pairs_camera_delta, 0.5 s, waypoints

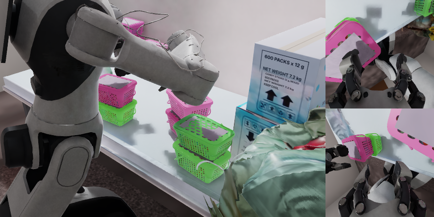R -13 -105 1377, -34 46 82, 57 80 -21, 56. L -166 -154 1472, 24 97 11, 40 0 -91, 81. Camera 833, -1 -87 -49

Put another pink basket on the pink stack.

R: position x=-130 y=-40 z=+92 rotation rx=+3.6 ry=-12.5 rz=-10.6 grip=-1 | L: position x=-124 y=-30 z=+73 rotation rx=-1.0 ry=-27.1 rz=-13.2 grip=-1
